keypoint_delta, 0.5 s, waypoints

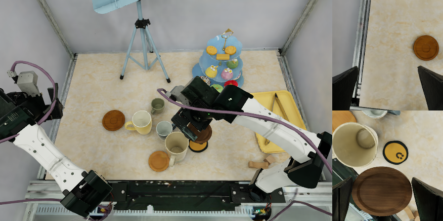R 70 725 347, -36 89 28, 61 0 79, 85. L -430 658 393, -7 59 81, 100 -1 9, 89. Camera 950, -3 87 49, 100 4 0

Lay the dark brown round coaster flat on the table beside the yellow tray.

R647599528514493538463493475 L500500500504500500495500500
